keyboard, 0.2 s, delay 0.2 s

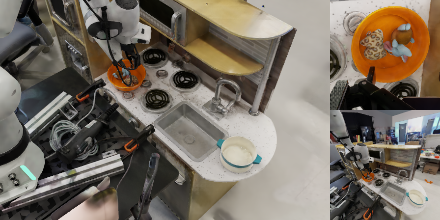R -157 927 1026, -11 95 28, -62 -28 73, 88. Camera 1136, 0 77 64, 100 0 0

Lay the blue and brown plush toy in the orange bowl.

> a1
